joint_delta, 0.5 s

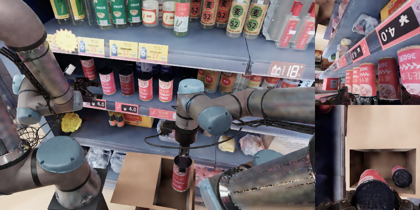R joints 117 -111 149 -116 -83 122, 102 -65 -305, -24 0 -97, 97 -9 -24, 65. L joints 108 -75 146 -179 -158 71, 380 303 -204, 39 -85 -34, 91 42 0, 88. Camera -328 -6 373, 74 6 -67, 8 -100 0

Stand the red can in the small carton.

R500500500500500500460 L538531465495502489500
